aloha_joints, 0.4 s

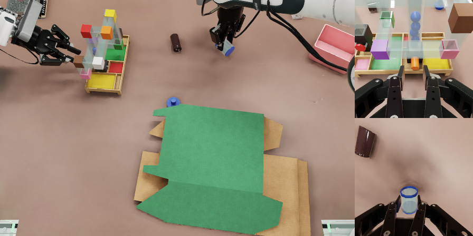R joints 22 59 9 -59 -4 107 -11, 630 -178 44, -20 -3 -98, 63 -77 -10, 42. L joints 10 32 -15 -116 -61 126 138, 551 302 87, -7 -79 -61, -100 9 0, 32. Camera 20 -6 834, 40 -1 -92, -1 -100 1
[0.166, 0.566, -0.258, -2.029, -1.062, 2.192, 2.417, 0.36, 0.392, 1.032, 0.153, -1.035, -0.074, 1.874, -0.184, 0.47]

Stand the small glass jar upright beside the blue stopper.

[0.166, 0.565, -0.258, -2.029, -1.062, 2.192, 2.417, 0.36, 0.225, 0.934, 0.322, -1.235, 0.060, 1.947, -0.547, 0.02]
